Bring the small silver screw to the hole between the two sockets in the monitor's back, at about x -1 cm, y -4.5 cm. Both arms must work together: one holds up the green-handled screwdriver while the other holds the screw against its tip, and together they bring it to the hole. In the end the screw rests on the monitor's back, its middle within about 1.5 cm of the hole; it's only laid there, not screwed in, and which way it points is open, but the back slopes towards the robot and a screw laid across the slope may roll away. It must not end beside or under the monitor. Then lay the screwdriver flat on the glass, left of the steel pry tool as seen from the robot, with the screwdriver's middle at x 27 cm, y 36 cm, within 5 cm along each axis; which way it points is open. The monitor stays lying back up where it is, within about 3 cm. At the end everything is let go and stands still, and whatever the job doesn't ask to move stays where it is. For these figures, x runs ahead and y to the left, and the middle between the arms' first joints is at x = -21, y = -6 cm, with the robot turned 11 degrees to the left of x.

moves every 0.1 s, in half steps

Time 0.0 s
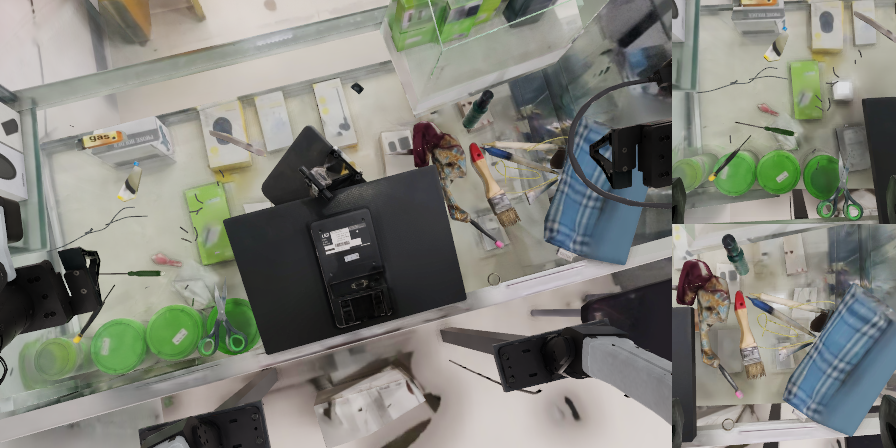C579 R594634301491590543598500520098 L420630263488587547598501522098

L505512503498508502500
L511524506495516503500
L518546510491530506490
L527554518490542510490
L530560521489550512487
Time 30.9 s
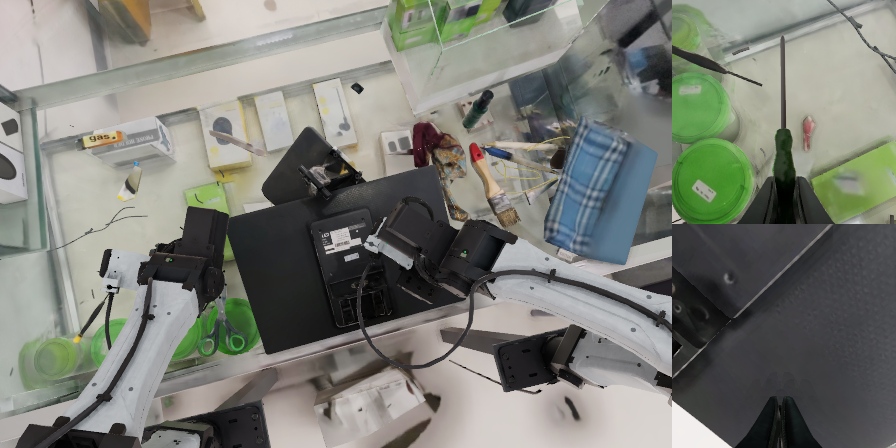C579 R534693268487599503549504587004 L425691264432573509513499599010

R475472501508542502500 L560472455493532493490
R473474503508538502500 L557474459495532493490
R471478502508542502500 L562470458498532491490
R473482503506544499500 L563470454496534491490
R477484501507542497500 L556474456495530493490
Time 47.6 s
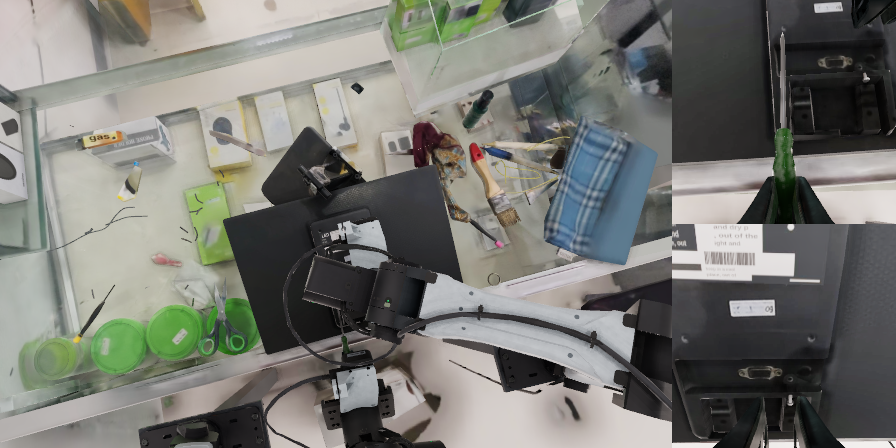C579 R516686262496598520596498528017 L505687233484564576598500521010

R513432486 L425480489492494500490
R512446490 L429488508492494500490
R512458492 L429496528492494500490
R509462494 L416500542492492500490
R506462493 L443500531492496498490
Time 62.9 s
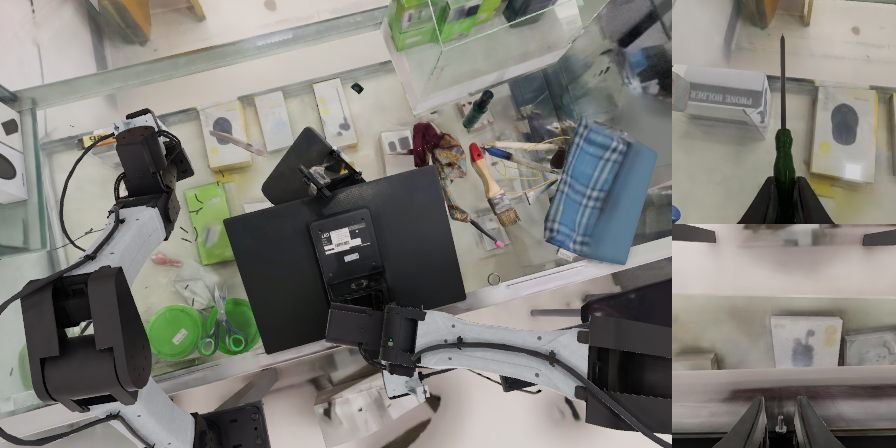C579 R524707242500600497403500475017 L419706326473571565593501537010

R495500513
R493502513
R494504511
R494504511
R496504511
R496504511
R498504512
R498504512
R498504512
R498504512
R498504512
R498504512
R498504512
R498504512
R498504512
R498504512
R498502510
R499500506
R498500508504500499488
R498500508504500499488
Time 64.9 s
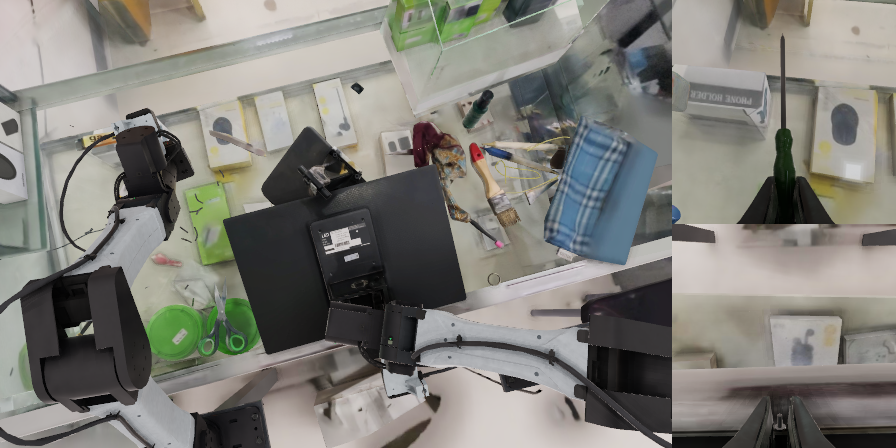C579 R524707242500600497403500475007 L419706326473571565593501537010

R496500507504500499495
R496500507
R496500507
R494500507
R494500507
R494500507
R494500507
R494500507
R494500507
R496500507
R494500507
R496500507
R496500507
R494500507
R494500507
R496500507
R494500507
R497496504
R498494498
R501490496
R502484492
R503470496
R503456496
R503440496
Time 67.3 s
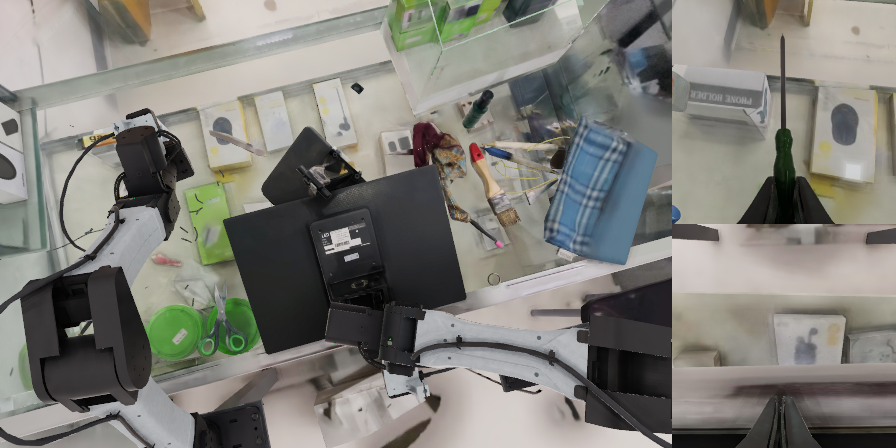C579 R525707243502600499403502475003 L419706326473571565593501537010

R499424496
R496406497
R499398496
R505418495
R511444494
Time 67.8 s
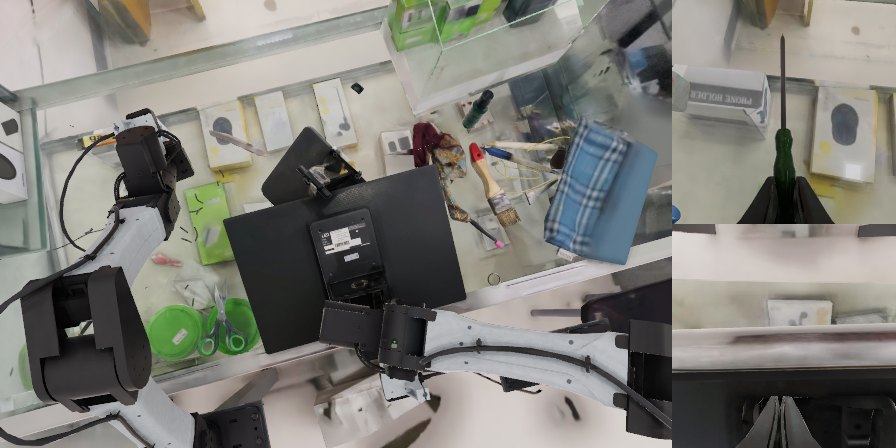C579 R522695243500600500403500475003 L419706326473571565593501537010

R516466493
R512472492
R506472493
R503472495
R501472496
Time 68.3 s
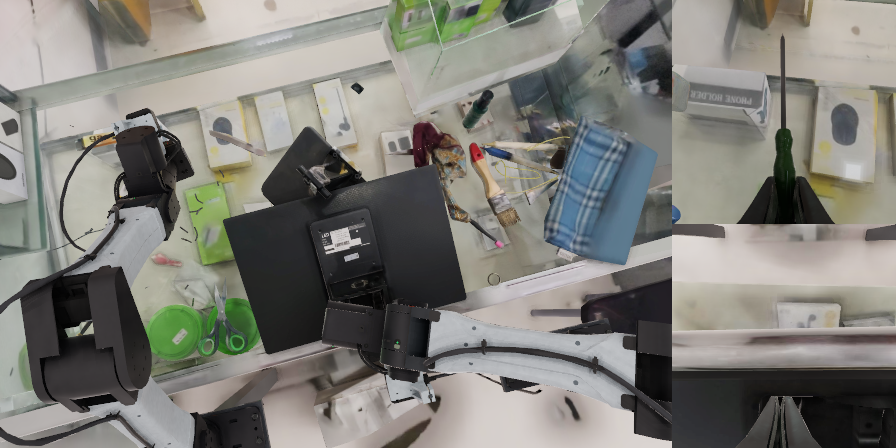C579 R524693243502600500403502475003 L419706326473571565593501537010

R499478496
R499488496
R501498496
R498502498
R498502498
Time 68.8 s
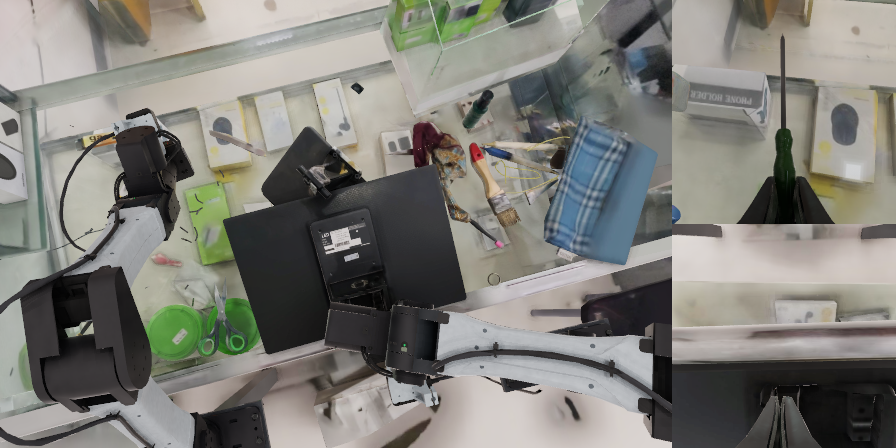C579 R525691243501600500403501476003 L419706326473571565593501537010

R496502499
R498502500
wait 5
R496500509500508500500 L503482495
R492498517500516500500 L504464491
R487494532500530500500 L505444485
R487494544500540498500 L508424479
R489494553499548496500 L521412468504502501490
R493496552499550496500 L532404462510502502490
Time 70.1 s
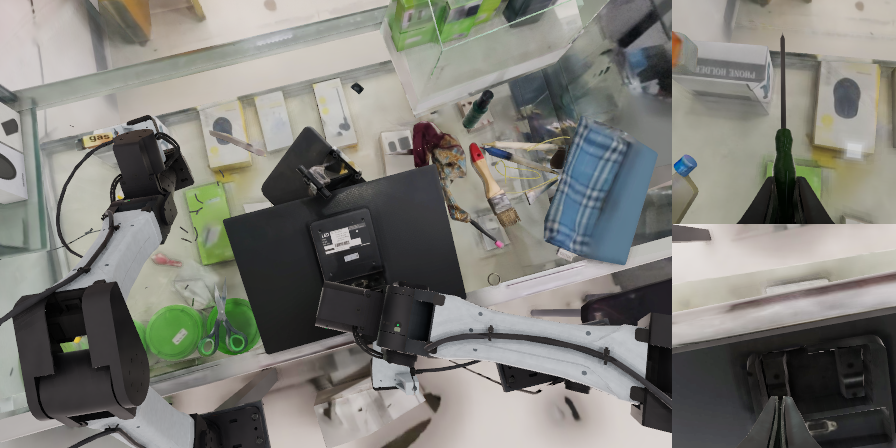C579 R520689249498600501400498494003 L421705319475577558593502537010

R494496548497550493500 L543400458518502504490
R497496544497548493500 L550396463524504505490
R499498535497538493500 L542396484529502506490
R501500533497538493500 L538390492534500505490
R501500533497538493500 L536386493538498506490
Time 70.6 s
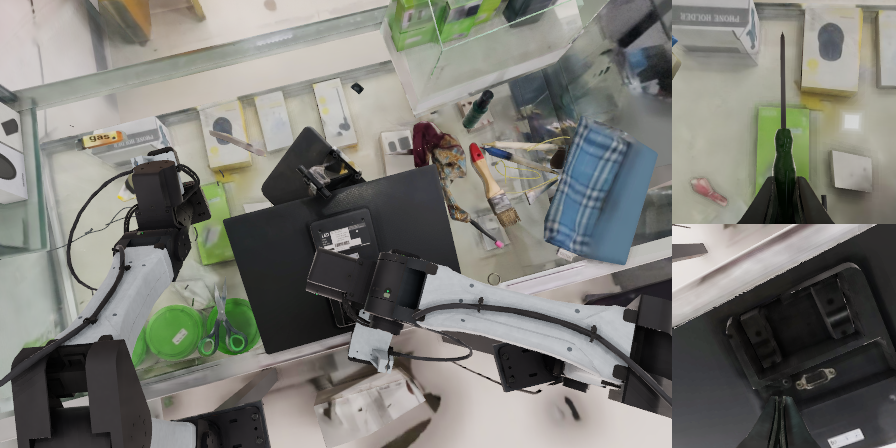C579 R518687257499600501402499520003 L432703303480582553595503531010

R500500531497534495500 L531384500540496506490
R500500529499532496500 L533380501542494506490
R501502523499528496500 L533378499544494507490
R502504519497524495500 L529386500542494506490
R503506515497550495500 L531386496542494506490
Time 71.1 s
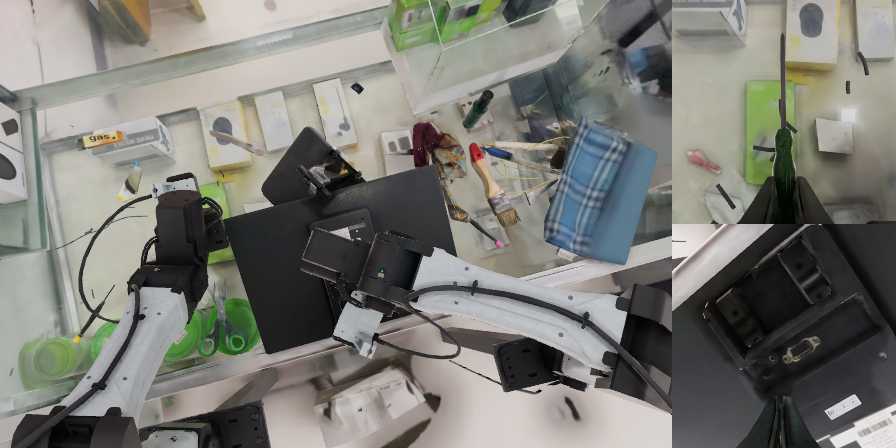C579 R517685262499600501407498537003 L441698292481581555596504528010

R506506509497576495500 L534388495542494505490
R505508505497580495500 L529394496540494504490
R505508503497592495500 L532394492540492502490
R503508505498602498500 L535394491538492502490
R503508505498594498500 L532400492538492502490
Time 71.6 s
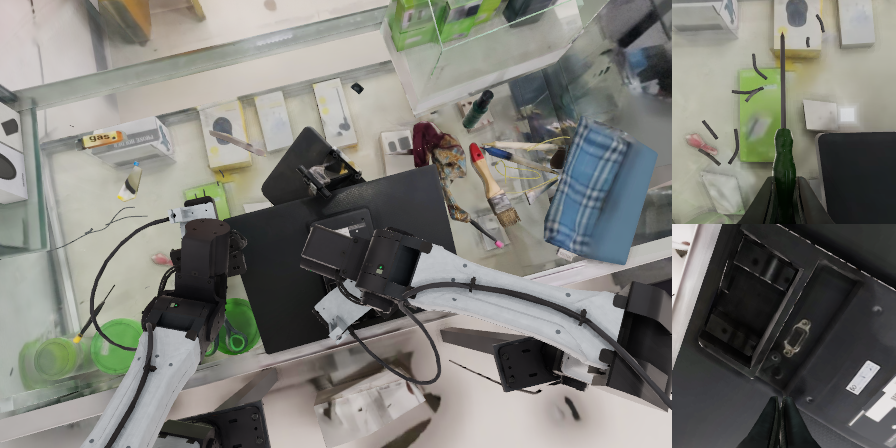C579 R517685262500600501435499576003 L450693281481580557597505524010

R503506505498600498500 L535402489539492500490
R503506505498606498500 L536408483537490499490
R503506505498594498500 L535412487537490497490
R503506505498600498500 L540416486538490495490
R501506504498606498500 L542424482538488495490
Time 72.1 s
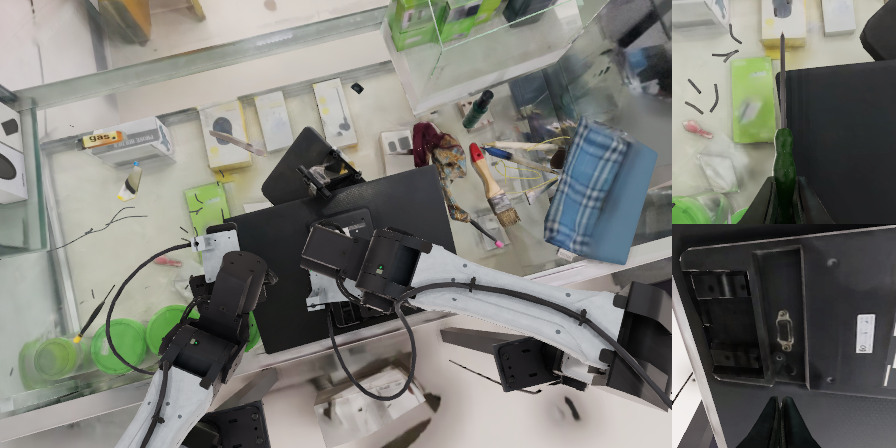C579 R517685262500600500487500599003 L459689271481578559598507521010

R501506504498596498500 L540428486536488493490
R501506506498600498500 L544432485538488492490
R499506506500606500500 L546434483539486490490
R499508506500596500500 L543436488537488489490
R499508506500600500500 L548438487537486487490
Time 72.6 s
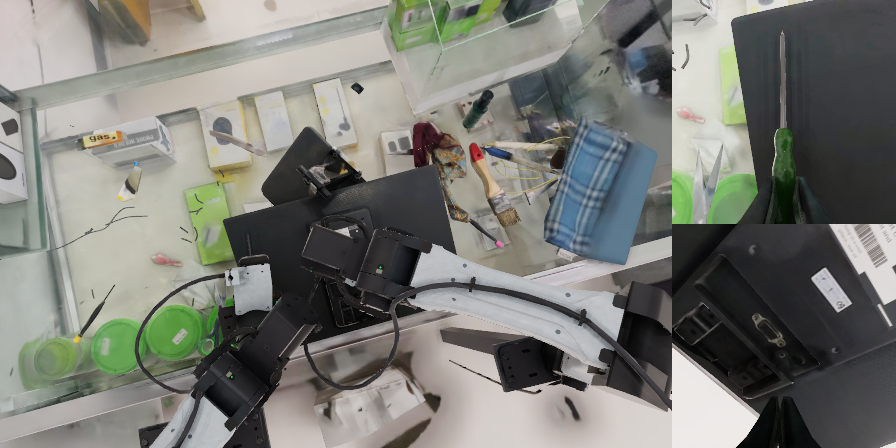C579 R518685261501600500544499590003 L469689260481577561598511517010

R499508506500606500500 L552440484538486485490
R499508506500596500500 L553440490538486483490
R498508510502574502500 L557442489537486481490
R498508512505552503500 L564440489537486479490
R496508511507536504500 L567436493535488477490
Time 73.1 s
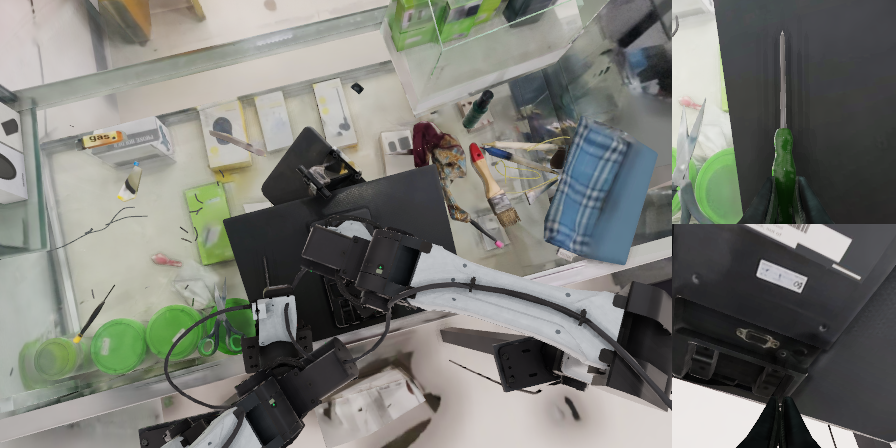C579 R518685261501600500579499561003 L477691250478574563598515515010

R497508514511534506500 L574438489536488475490
R498508518517536508500 L575442485534488472490
R500506520519532508500 L572444486532490472490
R495498524522534511500 L575448481530490472490
R491492525524534513500 L580450478528490471490
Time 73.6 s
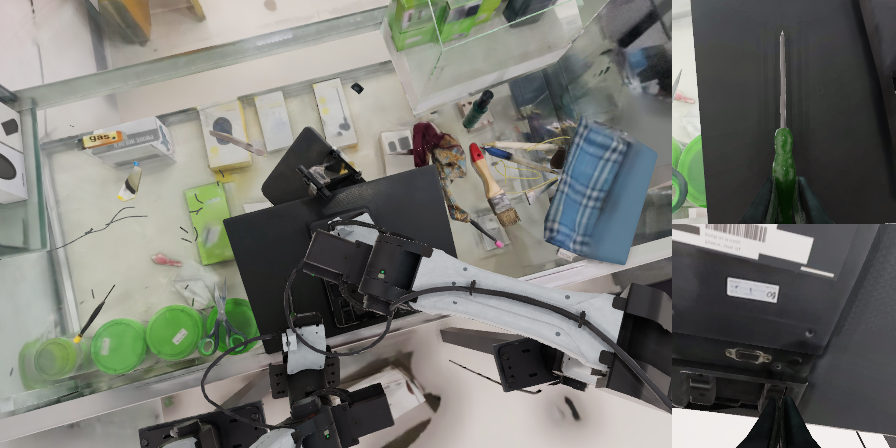C579 R518687263500600506590498544003 L487690242477571567597516516010

R493494525522532511500 L578452479528492471490
R493494523522530511500 L582456478526494471490
R496496522520526510500 L586458479524496470490
R498496520519522508500 L585458483522498470490
R498494518515516507500 L586462497521498470490
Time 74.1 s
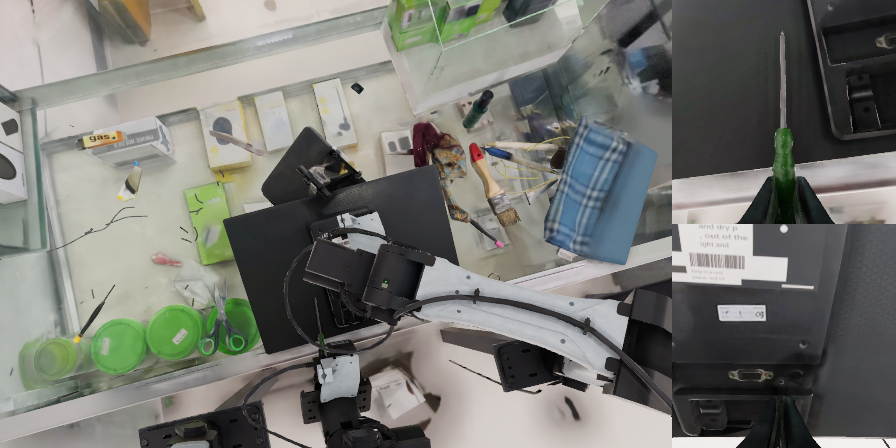C579 R517688264498599513595498530003 L498691234477568570597515517010

R497492516513510507500 L581464513519496469490
R499494514511506504500 L584466519518498471490
R500494512509504504500 L580464520518500471490
R502494513509502504500 L569462520518500471490
R500494510507502504500 L565460521516502471490
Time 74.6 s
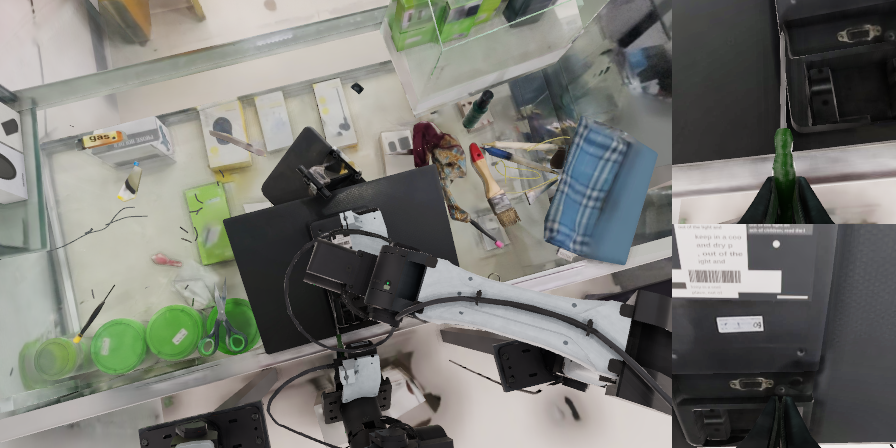C579 R517687265497599517596498527003 L505693234476567570597515519010

R499496506 L563460523516502471490
R499498504 L563460523516502471490
L564460525516502471490
L564460527516502471490
L563460529516502473490
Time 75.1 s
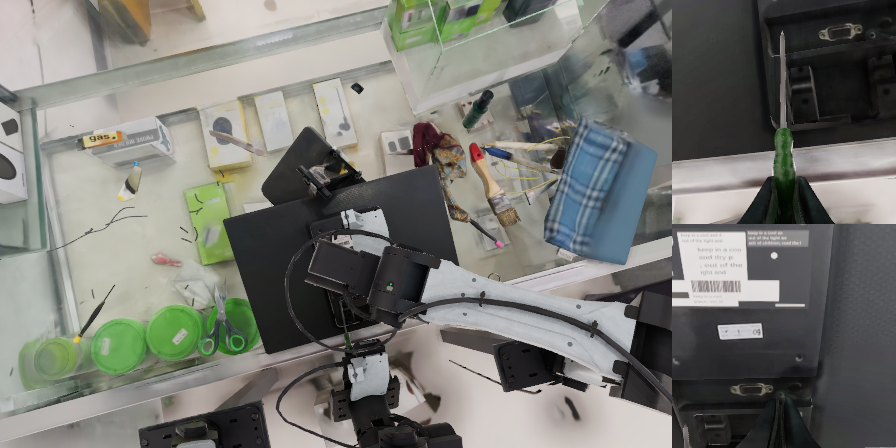C579 R517687266496598519596498527003 L508694235477567570597514519010

L559458529516502473490
L554456525518502473490
L549454522518504473490
L547454522518504473490
L547454522516504473490
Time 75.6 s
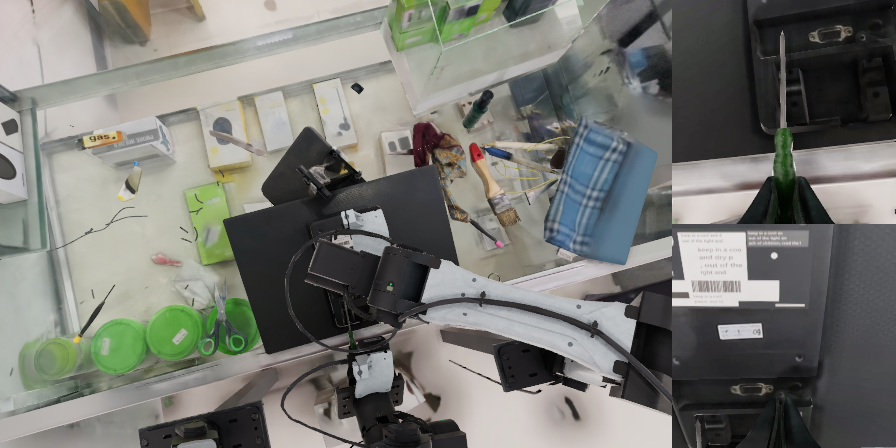C579 R517687266496598519596498527003 L510694236477567570597513519010

L545454519516502473490
L541456519515502475490
L530462514512502480490
L514474509507500487490
L505488503503500495490
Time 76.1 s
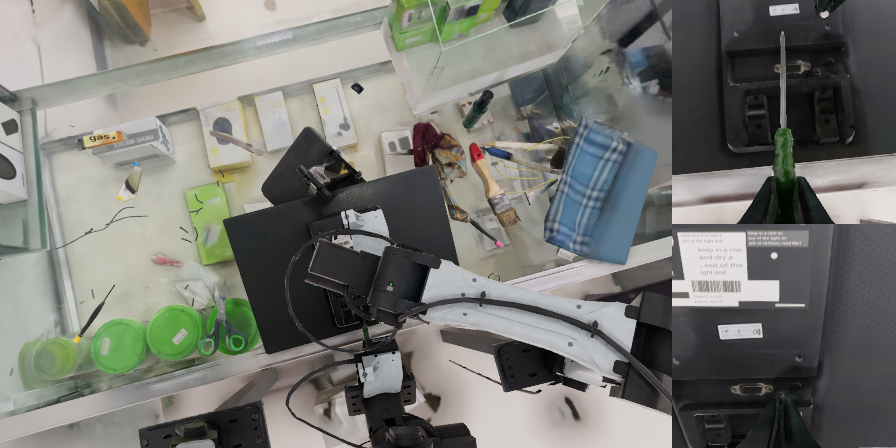C579 R517687266496598519596498527003 L515689238486564575598501518010

hold
hold
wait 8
L510504500
L520504502
L520504502
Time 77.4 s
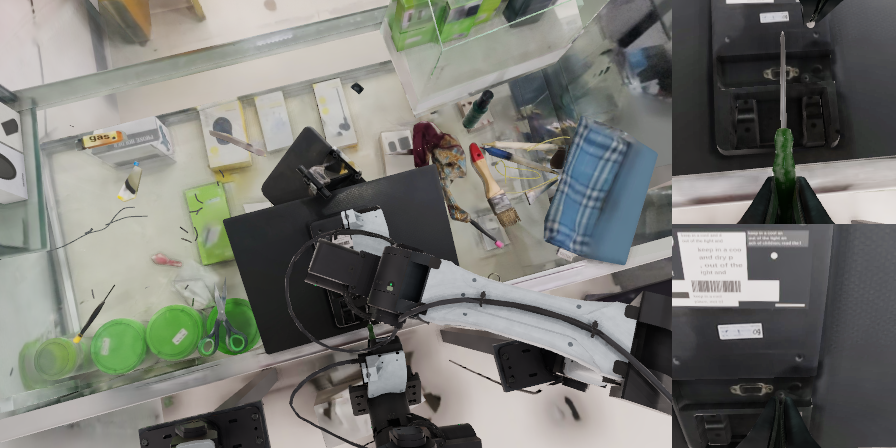C579 R517687266496598519596498527003 L518687238487564576598498518010

L516512501
L512514502498500508490
L514514503498500508490
L510512502499500506490
L505512503499500506490
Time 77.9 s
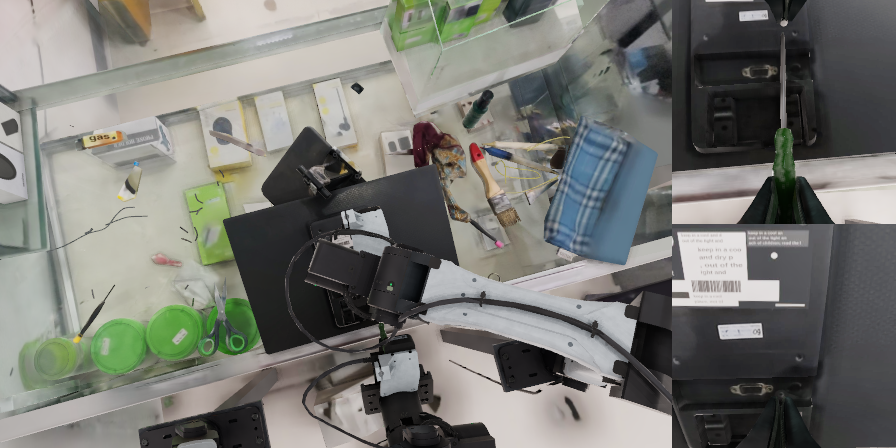C579 R517687266496598519596498527003 L521687239488564576598498518010

L501514504498500508490
L501514506498500508490
L496514507498500508490
L494512509498500508490
L494512509499500506490
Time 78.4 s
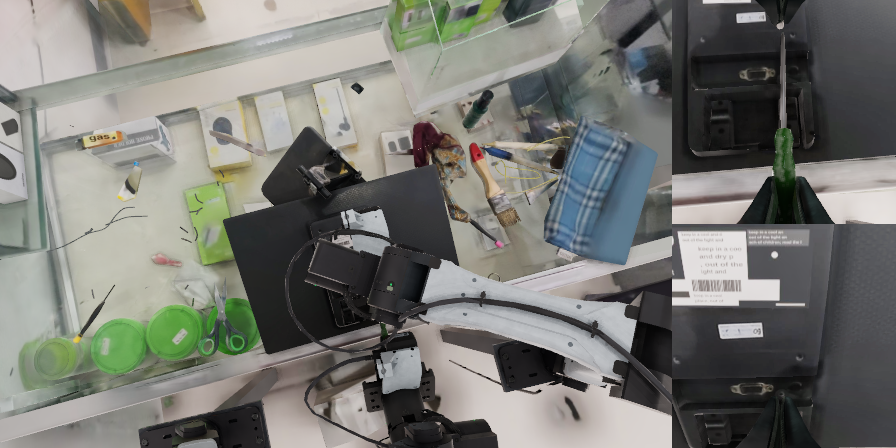C579 R517687266496598519596499527003 L522687240487564576598498519010

L494512507499500506490
L496512507
L497512505
L497512504
L497512504
